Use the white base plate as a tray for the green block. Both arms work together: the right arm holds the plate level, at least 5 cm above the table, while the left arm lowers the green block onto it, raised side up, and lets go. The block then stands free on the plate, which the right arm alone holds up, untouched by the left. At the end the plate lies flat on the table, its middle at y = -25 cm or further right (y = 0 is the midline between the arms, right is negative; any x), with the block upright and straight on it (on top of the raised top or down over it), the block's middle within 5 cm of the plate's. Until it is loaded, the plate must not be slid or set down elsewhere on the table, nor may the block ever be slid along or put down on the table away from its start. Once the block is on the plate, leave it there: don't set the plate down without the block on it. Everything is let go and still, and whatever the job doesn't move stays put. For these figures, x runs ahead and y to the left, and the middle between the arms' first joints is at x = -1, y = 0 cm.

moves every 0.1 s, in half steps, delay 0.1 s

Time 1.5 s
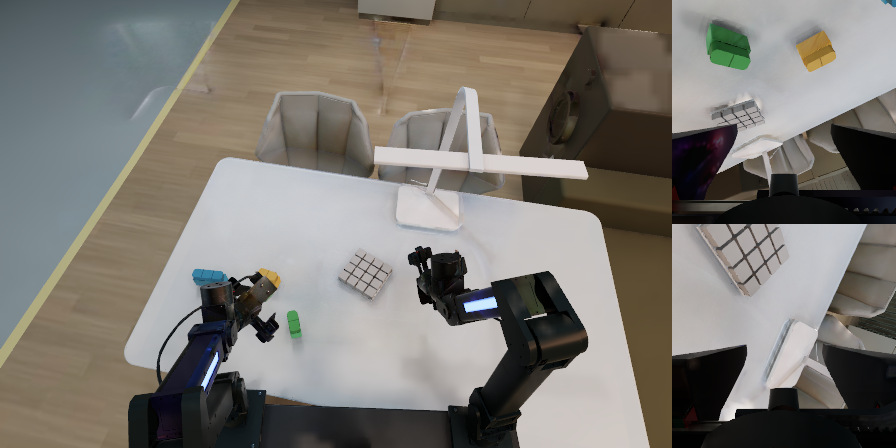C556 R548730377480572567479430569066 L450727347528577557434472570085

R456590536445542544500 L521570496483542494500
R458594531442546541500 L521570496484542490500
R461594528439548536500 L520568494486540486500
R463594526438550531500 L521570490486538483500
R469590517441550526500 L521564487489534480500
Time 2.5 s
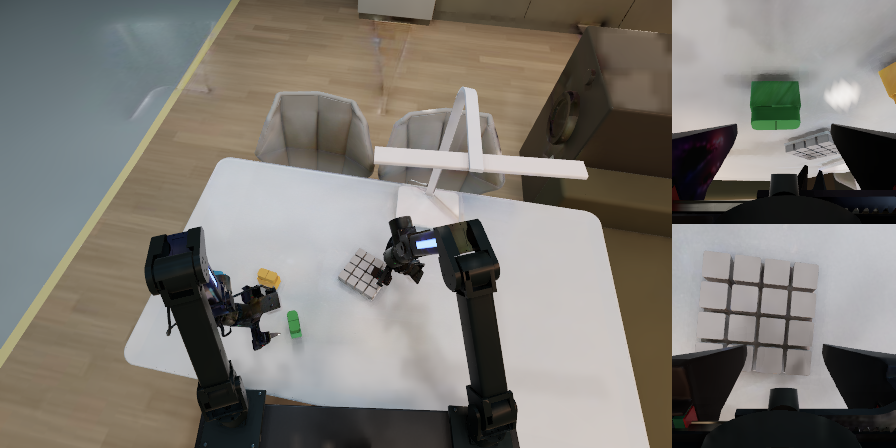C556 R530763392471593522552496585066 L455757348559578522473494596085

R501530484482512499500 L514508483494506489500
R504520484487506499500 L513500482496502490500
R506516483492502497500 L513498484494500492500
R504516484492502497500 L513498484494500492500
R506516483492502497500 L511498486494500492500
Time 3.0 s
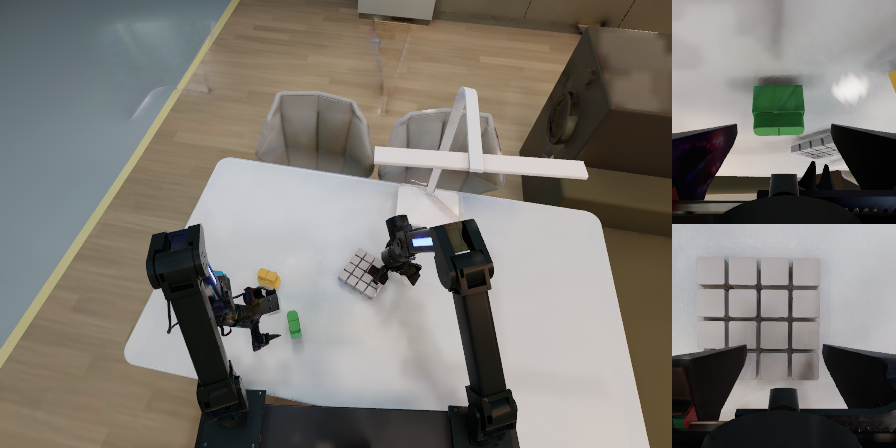C556 R530765392471594519556500583066 L455758348561577520475494597085

R507516484492502497500 L511498483494500492500
R506514489494502497500 L507500487496500496500
R504508493 L506500491
R503502497 L501500496
R501502499
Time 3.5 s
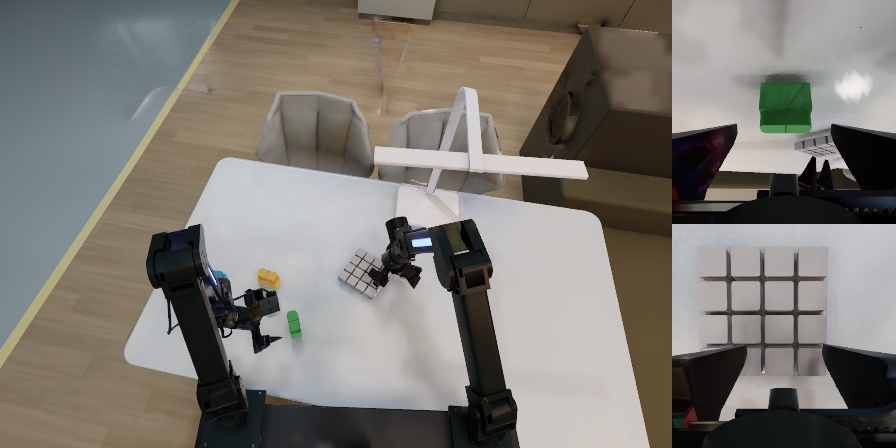C556 R530767390472595516557502582066 L456758346563576519475497597085

hold
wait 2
R500504500 L504504501
R497506503 L508510503
R496506504 L508510503
R496504507 L507510504
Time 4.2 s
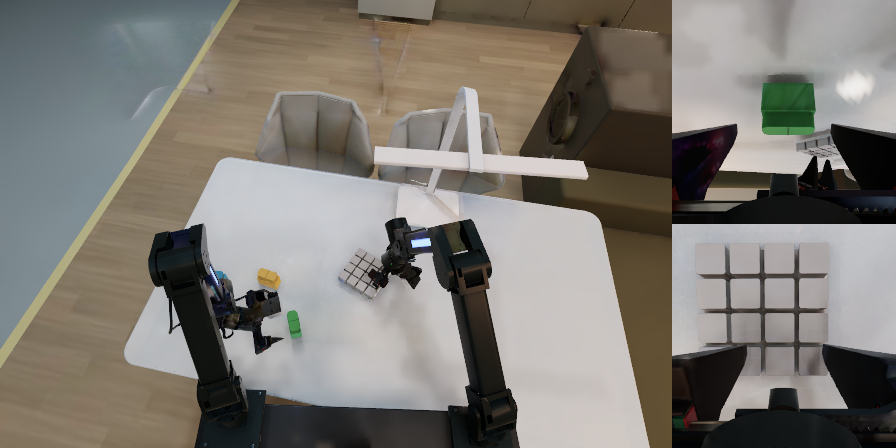C556 R530768390473595516557503582066 L458759346563576518475498597085

R497504508 L509510506
R497504508 L510510504
R496506507 L509510506
R496504507 L509510506501500499500
R497504506 L507510504
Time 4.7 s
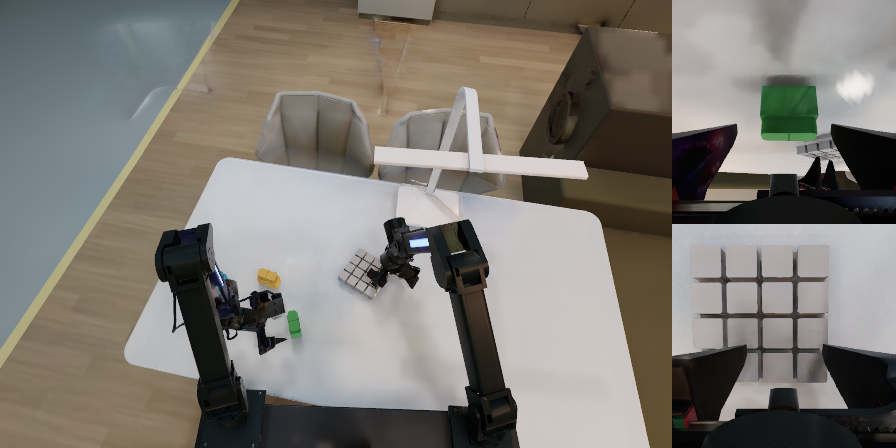C556 R530770391473595516557503582066 L460762346563575518475498597085

R499504504 L509510506
R499504504 L510510507
R499504504 L507508507
R499504504 L507510507
R499506504 L509512508
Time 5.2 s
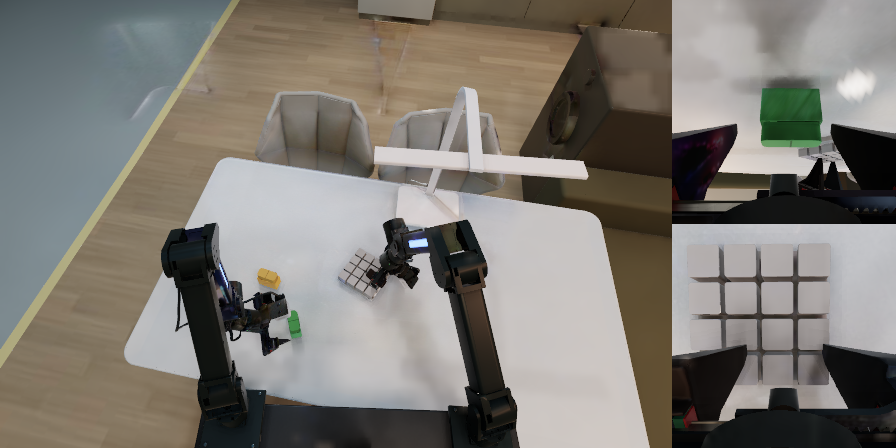C556 R529770391473595516557503582066 L462764347564575518476498597085

R499508504 L509510508
R500500500 L500500500500500500500
R500500500 L500500500
hold
hold
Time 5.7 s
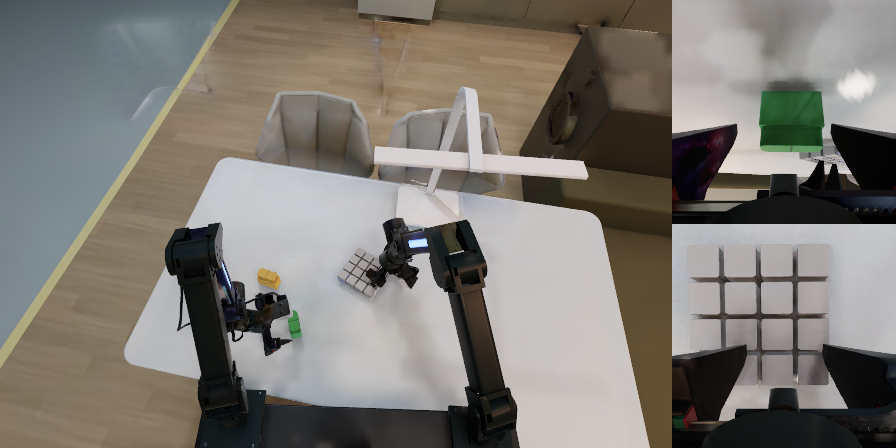C556 R529770392472595516557503582066 L463765347564575517475499597085

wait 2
R501504499 L503504506
R503506500 L506508508
R503506500 L504508507
R503508500 L504508507501498501500
R503512500 L507510507
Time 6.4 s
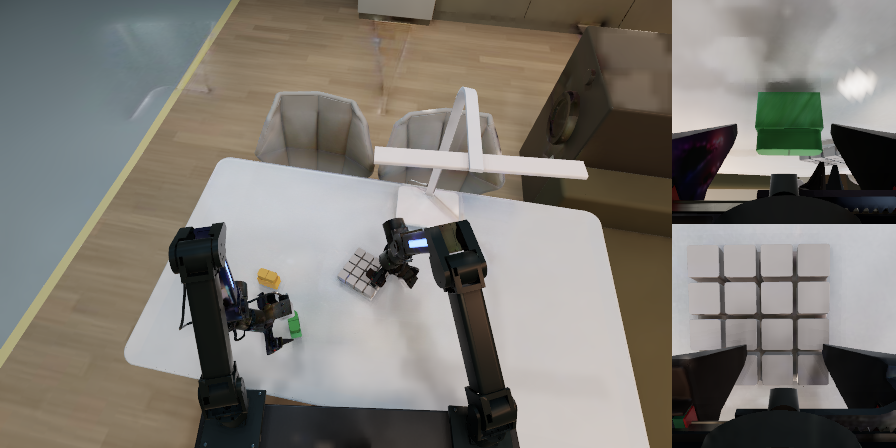C556 R529770392472595516557503582066 L464767348564575518476498597085

R503512500 L504508504
R500500500 L500500500
R500500500500500500500 L500500500500500500500
R501500499
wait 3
R503494500
R503488503
R506490508499498499500
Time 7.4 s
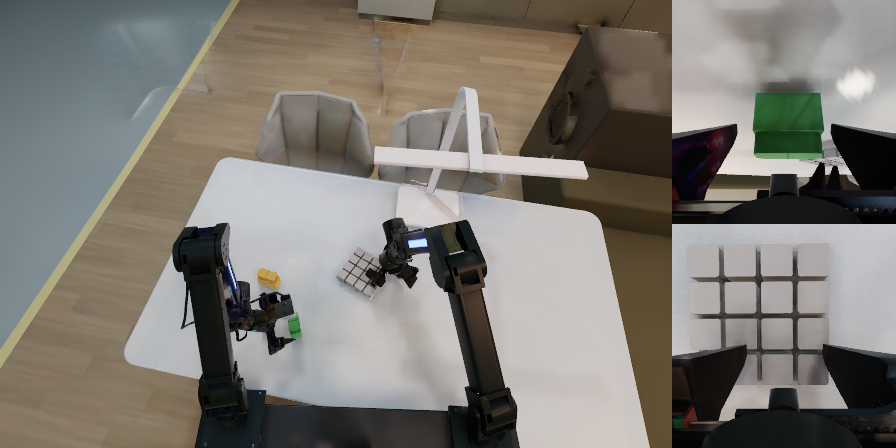C556 R529770392472595516557503582066 L465767348564575518475498597085

R506490520
R503490520
R503498508
hold
R499496504
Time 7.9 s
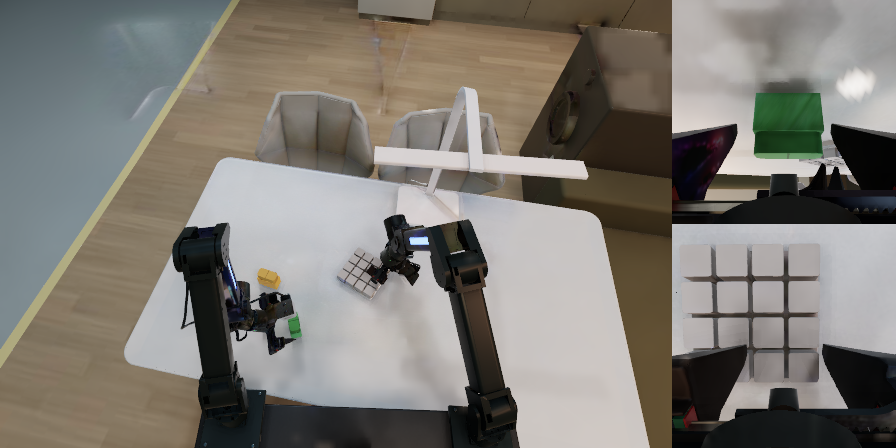C556 R530770393473595515556503582066 L465767348564575518475498597085

R497496506
R497496506
R497496506
R497496503
hold
hold
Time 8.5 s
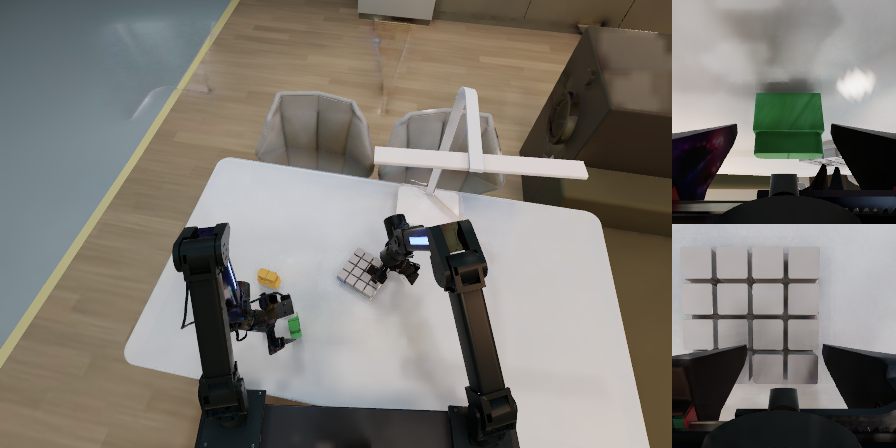C556 R530769394472595516556503583066 L465767348564575518475498597085

hold
R499504501 L503506500
R499510504 L506510503
R499510501 L504508504
R500512500 L504508507503498503500
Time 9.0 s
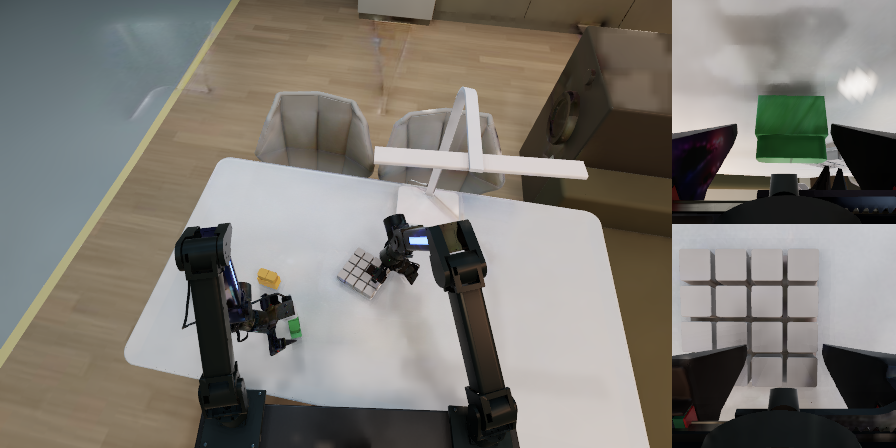C556 R530770394472595516556503583066 L466769348564575517476499597085

R499512501 L506510506
R500510500 L503508503
R500508500 L499506501
R499510501 L497504503
R500512500 L496502501
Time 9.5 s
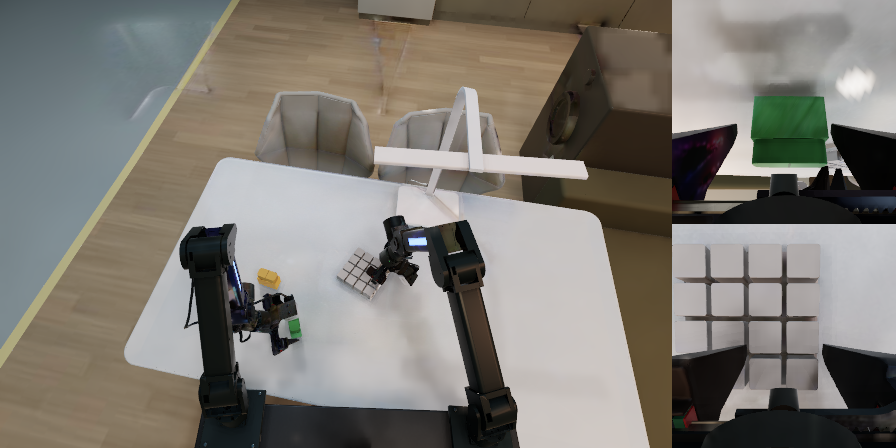C556 R530772394472595516556503583066 L467770348564574518475498597085

R500512500 L496502501
R500508500 L496502501
L496502501
hold
hold
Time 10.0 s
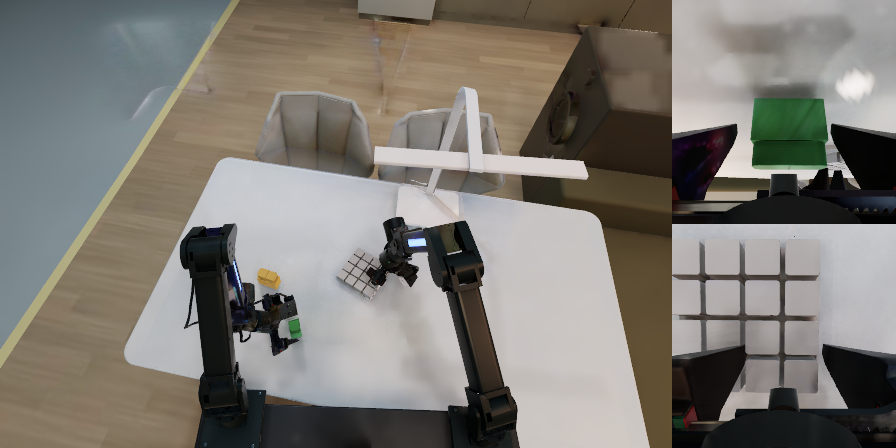C556 R530773394472595516556503583066 L466770348563575518475498597085

hold
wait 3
R500500500500498500460 L500500500500500500460
R500500500501498501460 L500500500500500500460
R500500500500500500460 L500500500500500500460
R499500499500500500460 L500500500500500500460
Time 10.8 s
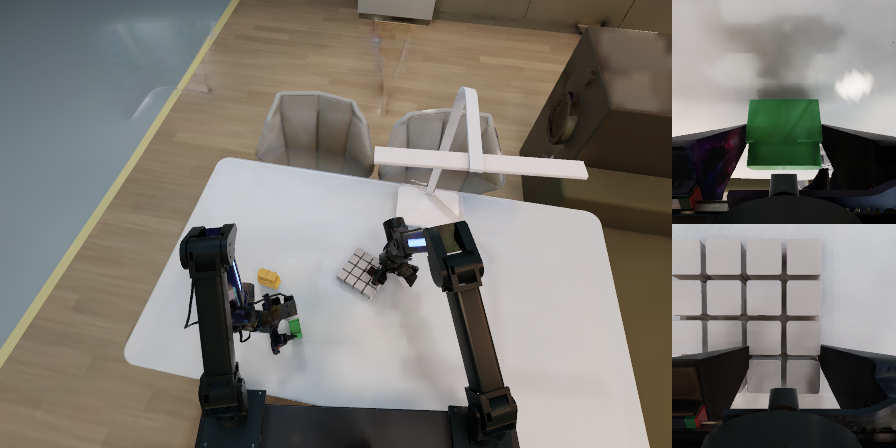C556 R530773394472595516556503583056 L466770349563575519475497597062

R501500499500500500460 L500500500500500500460
L500500500500500500460
R501492499 L501484501
R500482497 L503468500
R500466497500498500490 L511446503
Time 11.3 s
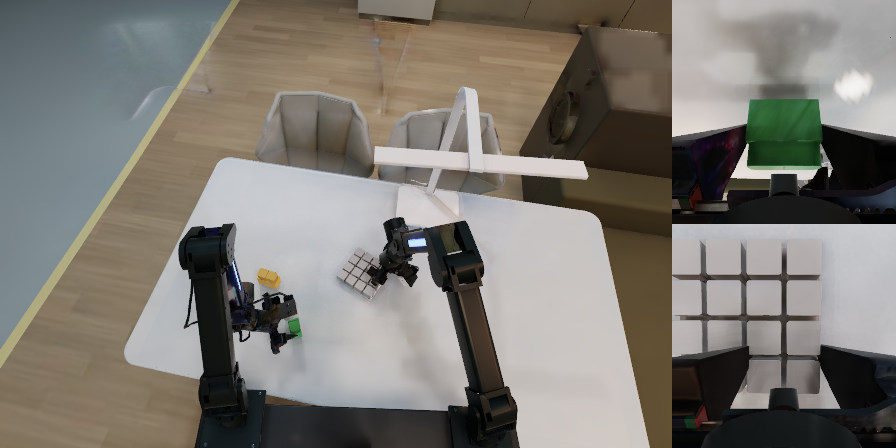C556 R530773394472595515555503583056 L466767349563575520475496597062

R499452499500496500490 L518432504
R497446492501490501490 L537424514496512499490
R497446483501484501490 L551426520494524500490
R497454475500480500490 L565436525494532500490
R494458472500478500490 L572446527494532500490
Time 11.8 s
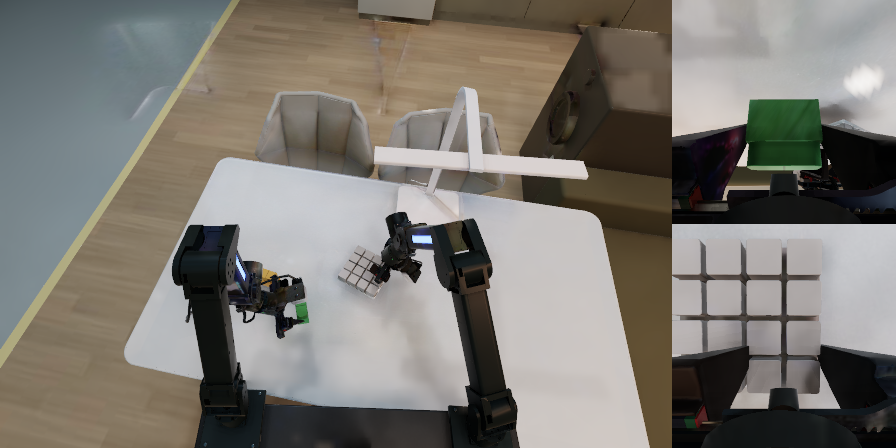C556 R530762390471595513547502588056 L478748356565575510490496599062

R493464470500480500490 L578460532494530500490
R491468469501480501490 L582468536497528500490
R489474469501480501490 L585480539497526500490
R487478470501480501490 L585486539496524501490
R484482473500480503490 L578492538496520501490
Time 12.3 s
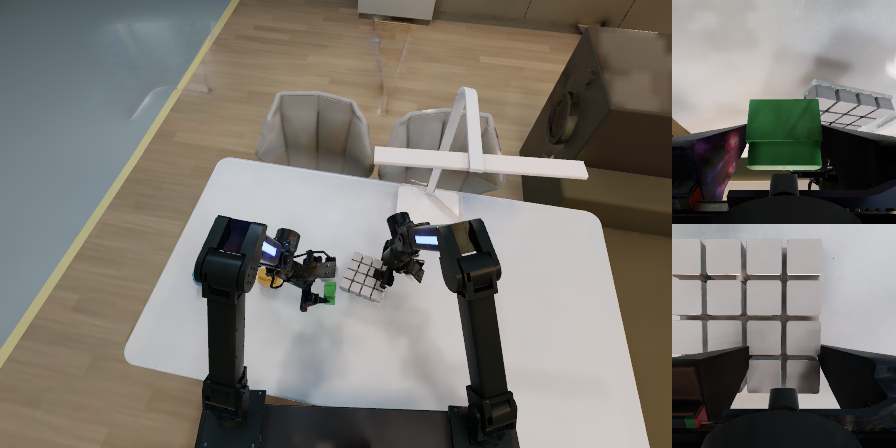C556 R529758384470595509534502594056 L496742366566575496510496599062

R484482476500480503490 L571496534496518501490
R483486480501480501490 L552502524496514501490
R480488480501480501490 L541502515496510501490
R476490487501486501490 L521502507
R475490494500492500490 L508502500
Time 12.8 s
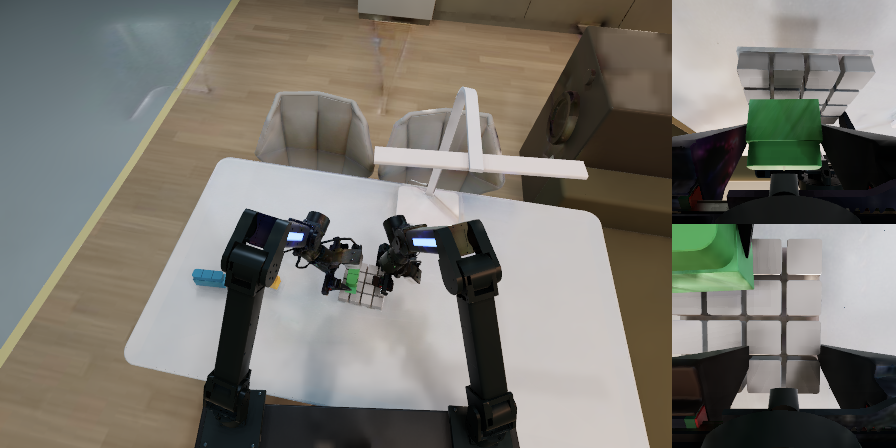C556 R525756379468595504520503598056 L509742372564576488520498598062

R483490500
R492492503
R499494501
R500494503
R500494503
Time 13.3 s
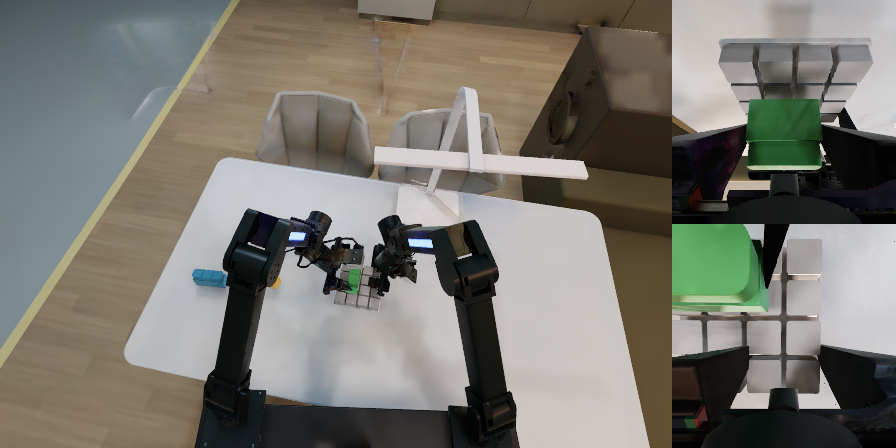C556 R523756378468595503519503598056 L508742372564576488520498598062

R499494504
R499496504
R500496503
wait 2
L501506499
L501512499
L501510501
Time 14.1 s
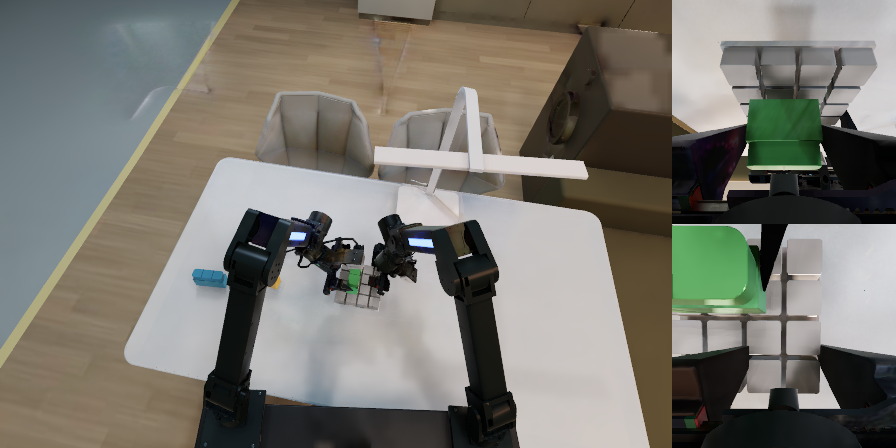C556 R523755379468595503519503598056 L509743372564576487521499598062

L503510503
L504510501
L504508501
L501506501
L500506503
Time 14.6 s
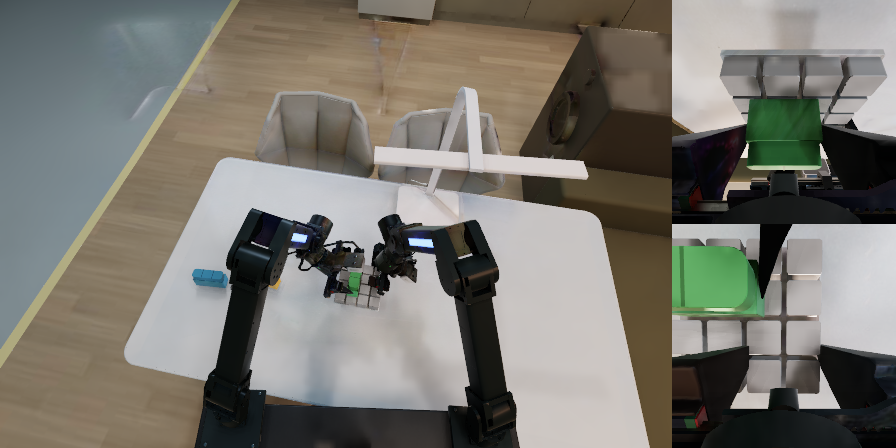C556 R523755379468595503519503598056 L509745371564576487521499598062

L501506504
L500508503
L499510504
L497512503
R496500499 L500500500500500500490
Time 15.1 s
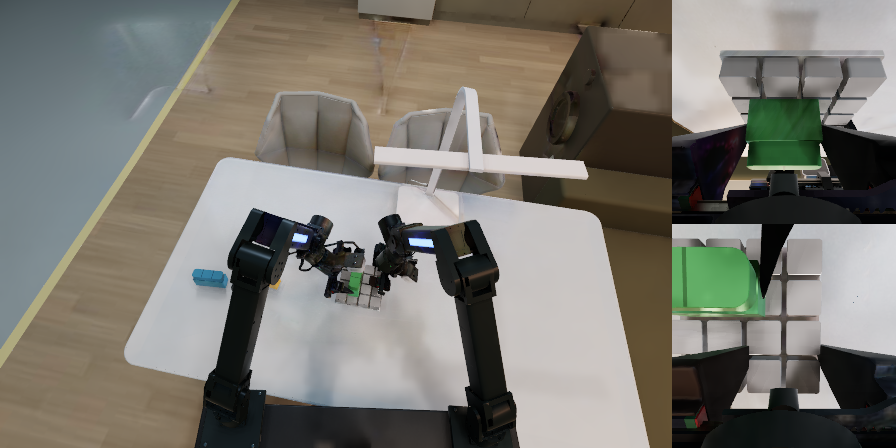C556 R524755379469595504520502598056 L510746372565575487521498598062

R493498499 L500500500
R493498499
R496500499
R496500499
hold
L497502500500500500523
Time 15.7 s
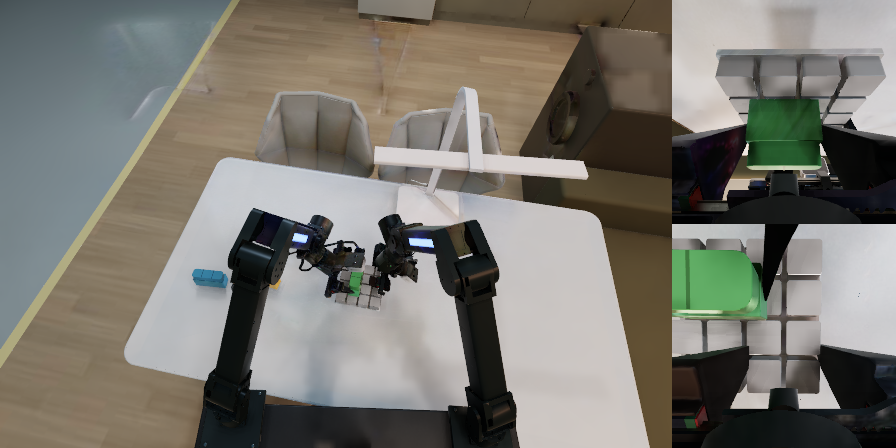C556 R524755379469595504519503598056 L510746372566574487521498598062

L497502500500500500523
L500502500500500500519
R511504503
R513504504
R511504503
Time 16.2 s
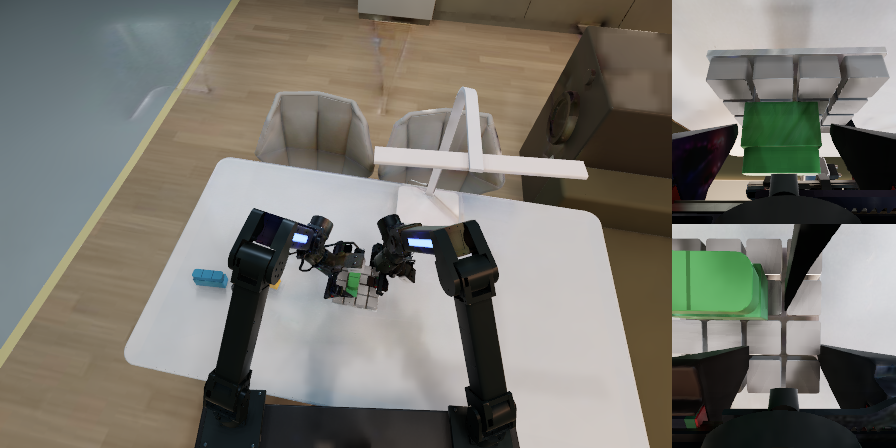C556 R522755379466594503518503598056 L510746372565575487521498598084

R506502500
L486490503
L472482506
L449470511
L438460514
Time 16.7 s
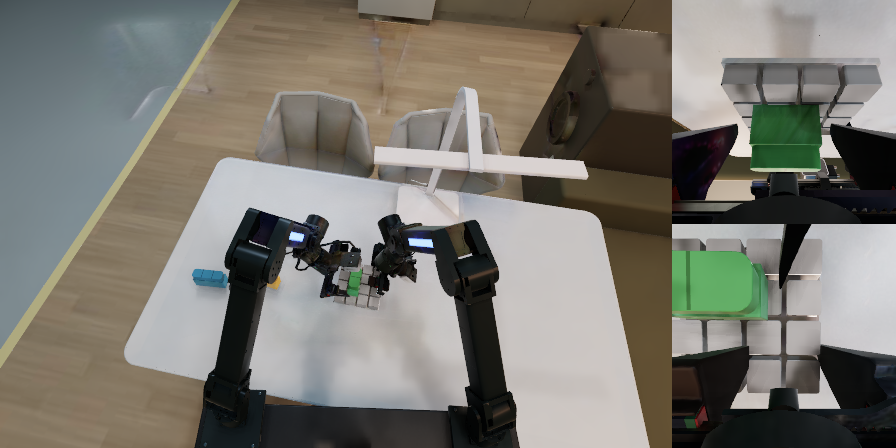C556 R523755379467594504519503598056 L504744373565575487521499598084

L429458514
L429458514
R511500500 L431464513
R521500499 L436468513
R545500497 L452474509
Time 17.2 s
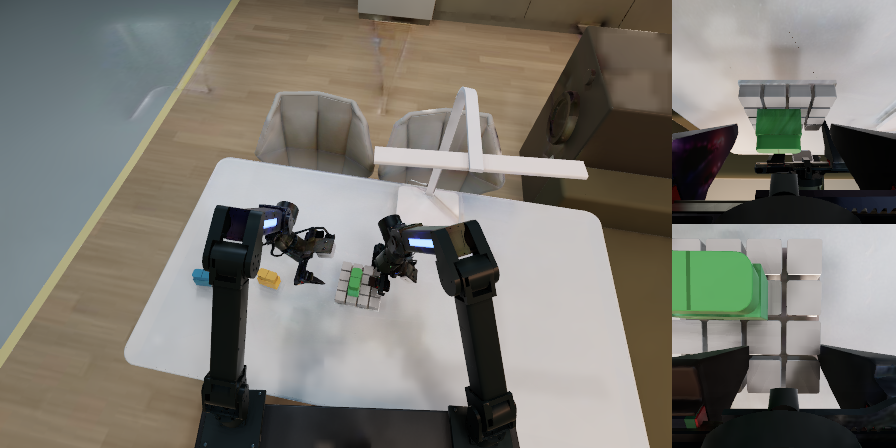C556 R525755379468595503519503598056 L487736379565575488520498598084

R564498496 L465482504
R585498494 L477490500
R596498494 L484494499
R612500493 L494496497
R620500490503494503490 L499496496
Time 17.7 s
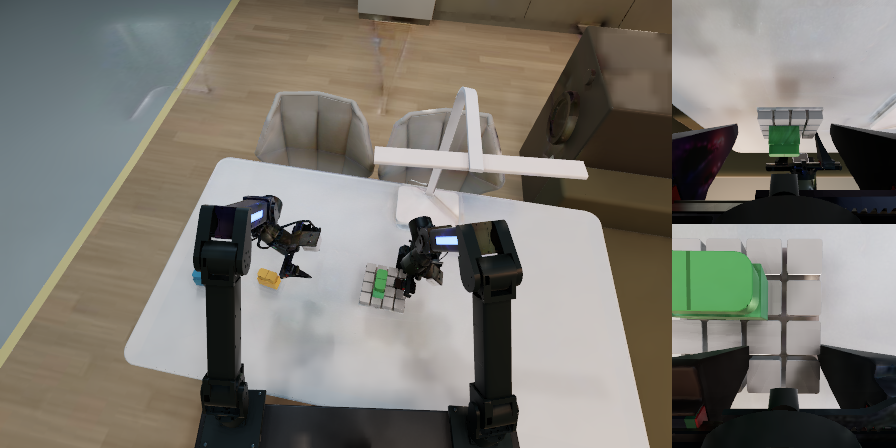C556 R550755377468595504521503598056 L481734380565575488521498598084

R630502485501494501490 L501498496
R633502485500494503490 L501498496
R631504484500494503490 L501498496
R630506485500494503490 L501498496
R623514484500492503490
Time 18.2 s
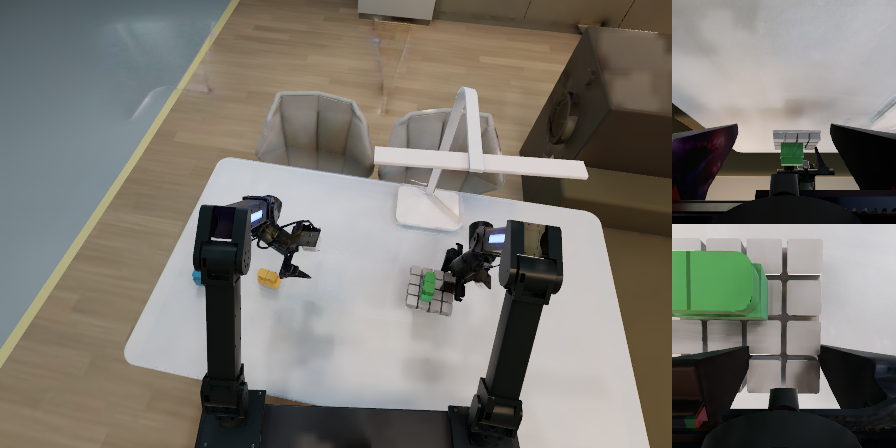C556 R580756375468595504522503598056 L481734380565575487521498598084

R614516484500492503490
R602518486500494503490
R592520487500494503490
R575524490500494503490
R564528490
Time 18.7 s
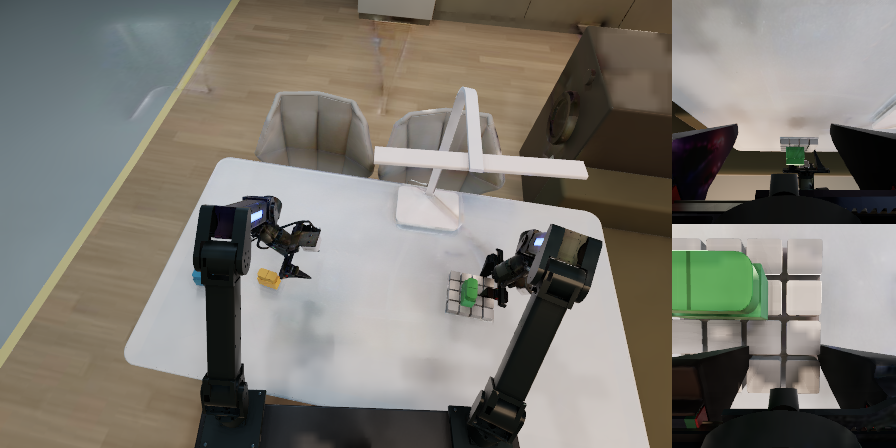C556 R606760372467594505521502598056 L482734379565574487521499598084

R548530491
R540532491
R525532494
R517532494
R508528497
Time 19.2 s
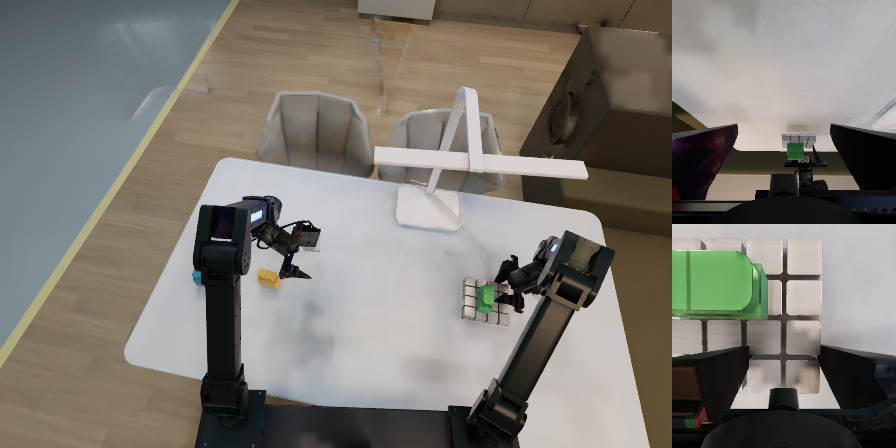C556 R615767371466594504519503598056 L482734379565574487521499598084

R506524500
R501518501
R500516500
R500510500
R499508501
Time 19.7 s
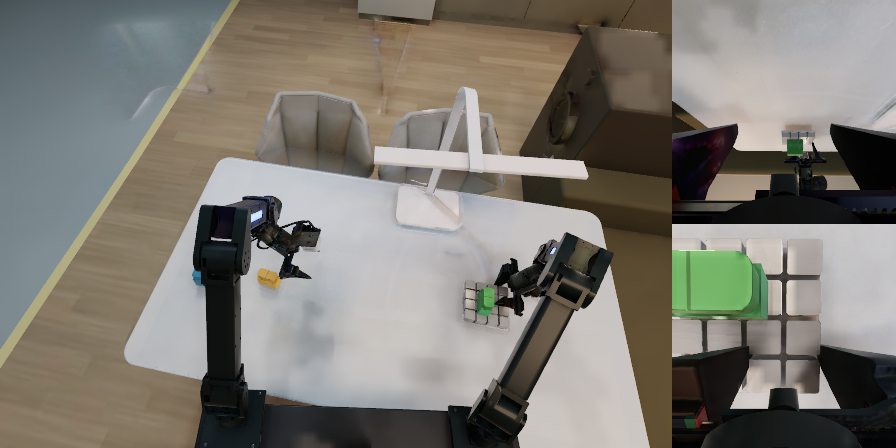C556 R616769371466594504519503598056 L482734379565574487521499598084

R499506501
R499506501
R499506501
R499506501
hold
hold
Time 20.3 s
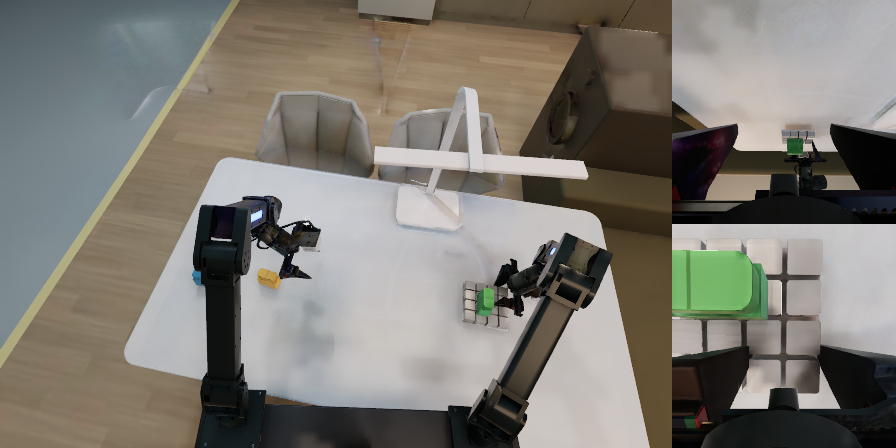C556 R616770371466594504519503598056 L482734379565574487521499598084

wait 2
R499506499
R500512500
R500512500
R500510500
R501508501
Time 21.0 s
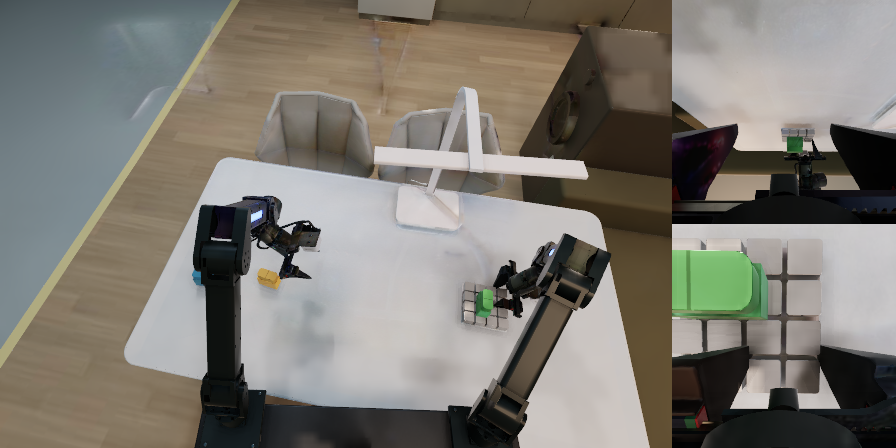C556 R616772371466594503518503598056 L482734379565574487521499598084

R500510500
R500510500
R500508500
R500508500
R500510500
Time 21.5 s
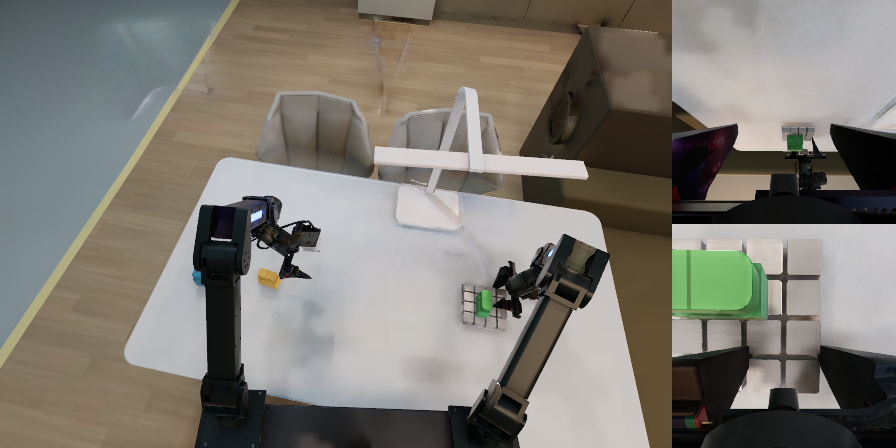C556 R616774371466594504518503598056 L482734379565574487521499598084

R500512500
R500500500
hold
hold
hold
R500502500500500500514
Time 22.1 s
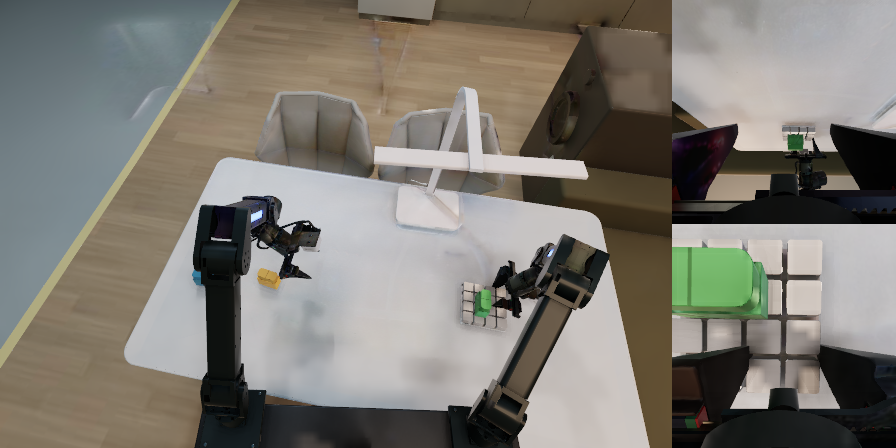C556 R616774372465594504518502598056 L482734379565574487521499598084

R500502500500500500511
R500502500500500500508
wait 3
R501490499
R501478499
R504458499
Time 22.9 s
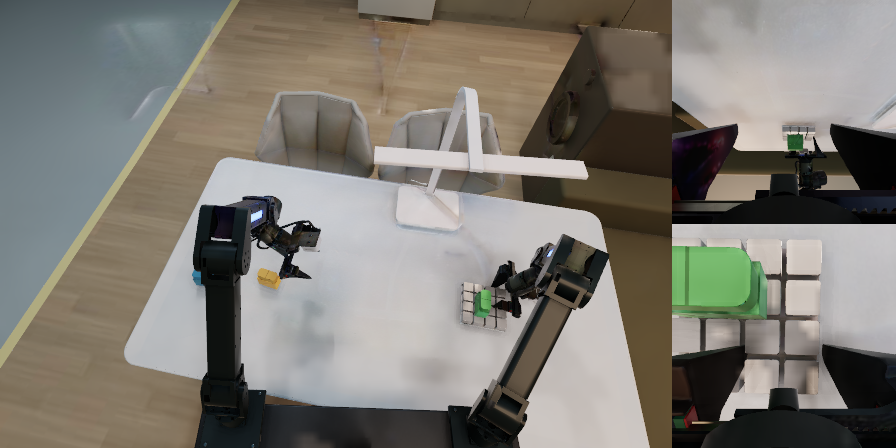C556 R616772371465594504518503598065 L482734379565574487521499598084

R510440499
R528428494
R545420489
R535446490
R514474494
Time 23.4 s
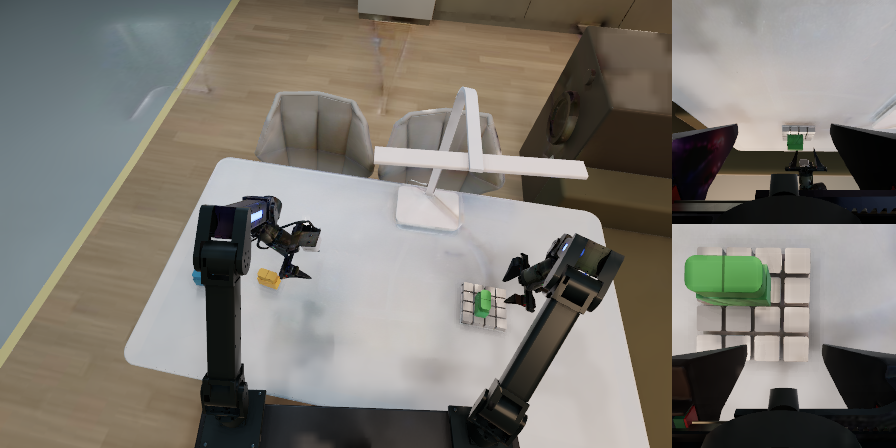C556 R623759371465594505520502598065 L482734379565574487521499598084

R499494496
R497496500
hold
R500496500
hold
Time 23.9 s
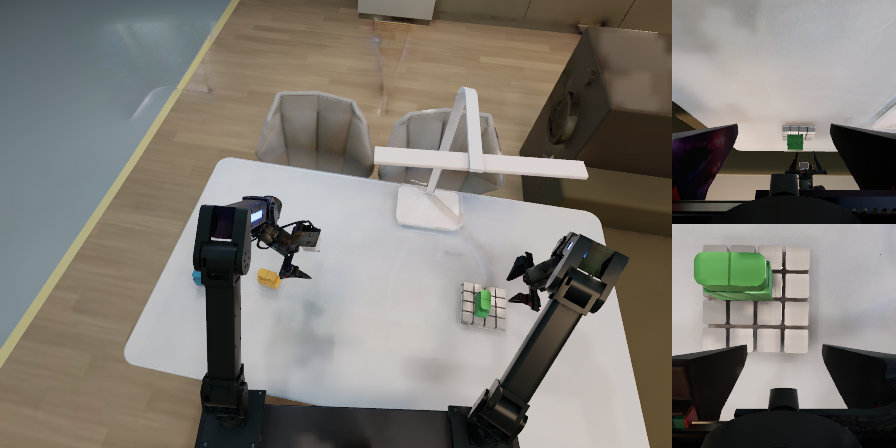C556 R622759370465593504519503598065 L482734379565574487521499598084

hold
hold
hold
hold
hold
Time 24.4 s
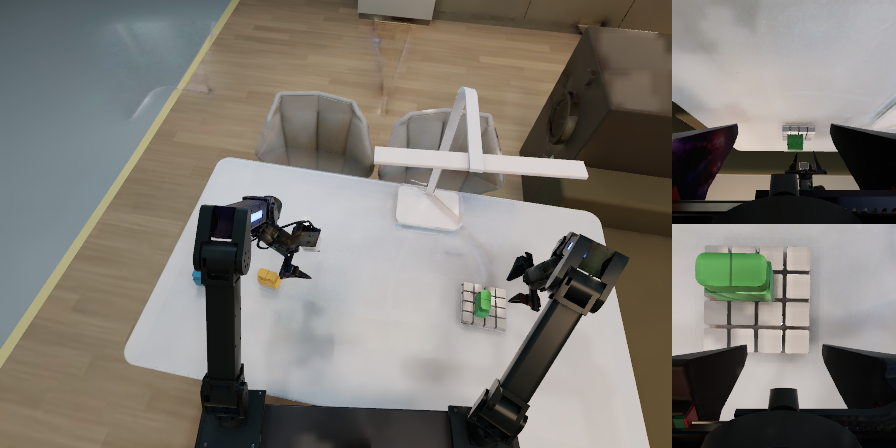C556 R622759370465593504519503598065 L482734379565574487521499598084

hold
hold
hold
hold
hold
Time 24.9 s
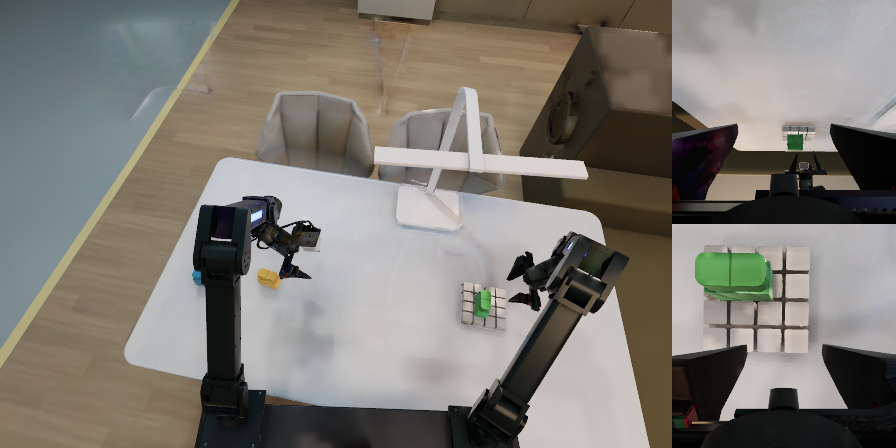C556 R622758370465594504518503598065 L482734379565574487521499598084

hold
hold
hold
hold
hold
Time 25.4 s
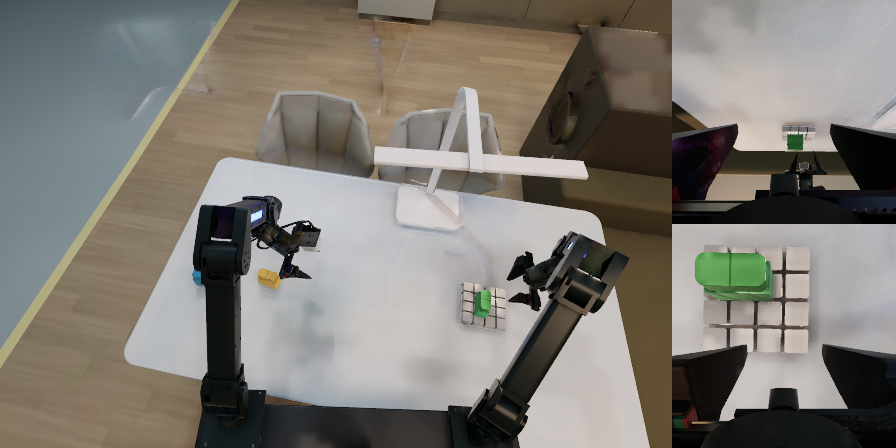C556 R622758370465594504518503598065 L482734379565574487521499598084

done
